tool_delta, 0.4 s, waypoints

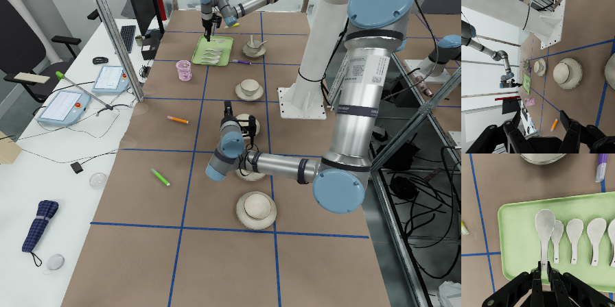R -163 941 1690, -3 99 17, -19 16 -97, 16. L -13 745 727, -7 45 89, 4 89 -44, 87. Camera 1016, 0 82 57, 100 0 0

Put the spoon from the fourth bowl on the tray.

R484488530498499492484 L500500500500500500501
